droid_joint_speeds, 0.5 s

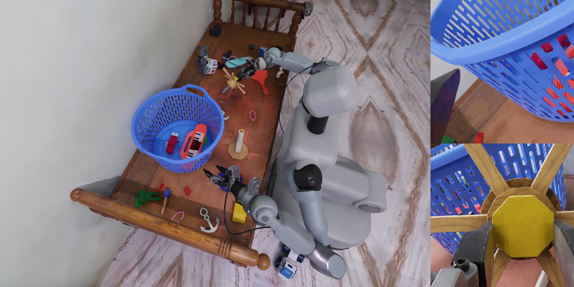R joints -114 20 83 96 80 -21 -62, 432 -369 237, 59 79 -15, 73 -61 -33, 34. L joints 109 -42 -100 -143 -41 29 40, 384 264 290, 86 -44 -26, -51 -68 -53, 75. Camera 241 638 1180, 16 -49 -86, -95 -31 0

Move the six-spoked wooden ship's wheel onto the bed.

[0.15, -0.30, -0.38, 0.13, 0.71, 0.19, 0.04, 1.00, -0.04, 0.46, -0.32, 0.01, -0.04, -0.12, 0.15, 0.26]
